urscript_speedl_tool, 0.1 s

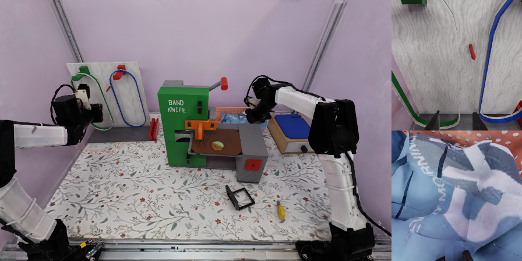R 258 546 707, -13 89 43, 96 0 28, 16. L -423 423 669, -4 17 98, 100 1 4, 35. Camera 647, -1 64 77, 100 1 0

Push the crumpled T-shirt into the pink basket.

speedl(in_tool([0.013, -0.013, 0.055, 0.01, -0.03, -0.03]), a=5) # right
rq_move(214) # right
speedl(in_tool([-0.005, -0.002, 0.000, 0.00, 0.00, 0.00]), a=5) # left
rq_move(159) # left
